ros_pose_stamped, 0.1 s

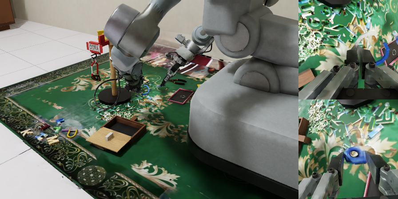R 320 -67 96, 38 52 -76, 39 -84 -37, 35. L 348 93 111, 28 -57 -77, -26 -82 51, 3. Camera -365 993 696, 51 -71 -48, -81 -58 -1
right_pose: {position: {x: 0.3203, y: -0.0672, z: 0.0960}, orientation: {x: -0.927, y: -0.149, z: -0.245, w: 0.239}}
right_gripper: {position: 0.0349}
left_pose: {position: {x: 0.3482, y: 0.0928, z: 0.1110}, orientation: {x: 0.937, y: -0.086, z: 0.178, w: 0.289}}
left_gripper: {position: 0.0035}

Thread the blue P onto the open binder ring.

right_pose: {position: {x: 0.3216, y: -0.0664, z: 0.0966}, orientation: {x: -0.927, y: -0.149, z: -0.247, w: 0.240}}
right_gripper: {position: 0.0000}
left_pose: {position: {x: 0.3513, y: 0.0743, z: 0.1118}, orientation: {x: 0.916, y: -0.158, z: 0.214, w: 0.300}}
left_gripper: {position: 0.0000}
